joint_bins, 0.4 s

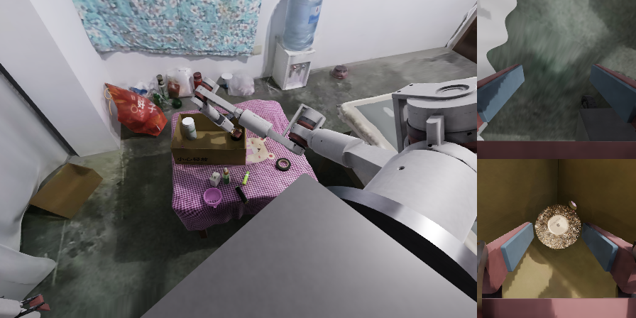R joints 146 -71 -124 -54 5 104 95, 652 -521 38, 3 -54 -84, -100 -4 -1, 62. L joints -100 -85 105 -96 -8 103 -16, 536 386 -43, 2 -2 -100, -1 -100 2, 78. Torso joints 291. Base. Head -42 51. Camera 99 -38 781, 46 -41 -79, -67 -74 0

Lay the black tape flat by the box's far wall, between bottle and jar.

129 125 133 120 122 140 126 196 128 128 128 128 128 128 128 255 128 128 128 128 128 128
